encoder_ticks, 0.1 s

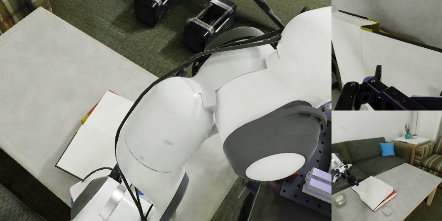R joints 32 85 6 -68 -59 121 74, 529 227 82, 19 -65 -73, 0 75 -67, 89. Camera 272 433 1001, 22 -45 -86, -90 -44 0
2409,3010,2118,1270,1378,3423,2888,89

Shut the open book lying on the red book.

2307,2808,2152,1020,1389,3535,2877,89
